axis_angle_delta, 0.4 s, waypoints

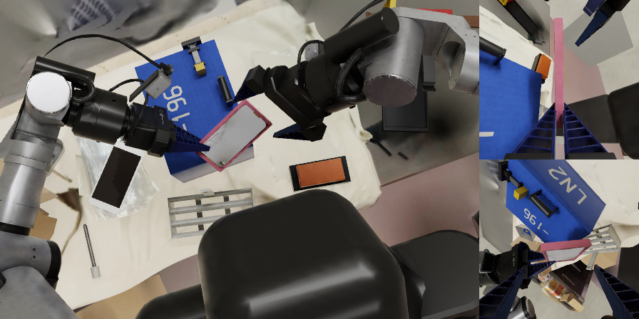R 322 -86 275, 15 56 -81, -67 -54 -50, 99. L 313 18 216, -42 -83 -37, -68 1 74, 11. Camera 125 9 1110, 16 -5 -99, -30 -95 0

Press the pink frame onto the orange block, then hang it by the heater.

right position: 0.0 0.7 -0.2; rotation: -0.08 -0.30 0.95 0.3; gripper: 9.8
left position: 0.9 -0.8 0.6; rotation: -0.48 0.82 0.31 4.9; gripper: 0.0
